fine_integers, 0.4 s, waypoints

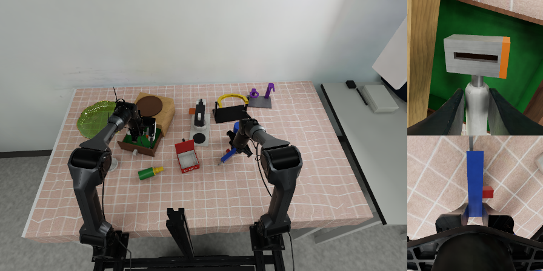R 360 -226 38, 11 8 -99, 79 59 14, 20. L 447 210 90, 22 3 -97, -97 6 -22, 21. Camera -158 -44 950, 55 -3 -83, -6 -100 0
35965,-22605,3825,13732,27464,1916,1995,44705,21040,9039,-20251,21433,-1928,2080

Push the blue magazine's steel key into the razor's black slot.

34238,-17713,14394,10439,26138,5412,776,37272,15917,15253,-25549,18989,-3527,892
